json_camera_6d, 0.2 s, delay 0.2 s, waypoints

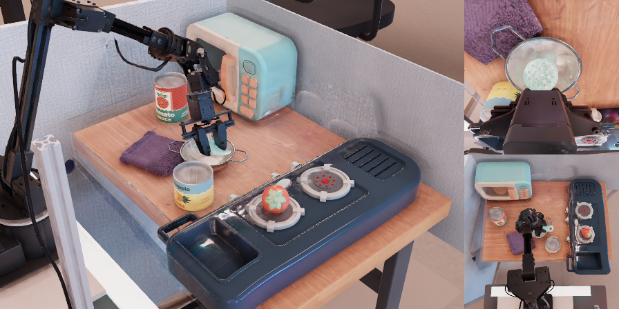R -34 -14 1053, 18 95 25, 86 -28 42, 21. Camera 648, 0 -82 -58
{"arm": {"position": [-0.034, -0.014, 1.053], "rotation": [-0.468, -0.142, 0.872, 0.864, -0.279, 0.418], "gripper": 0.021}}

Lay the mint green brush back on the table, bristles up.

{"arm": {"position": [-0.033, -0.038, 1.040], "rotation": [-0.461, -0.174, 0.870, 0.867, -0.298, 0.399], "gripper": 0.014}}
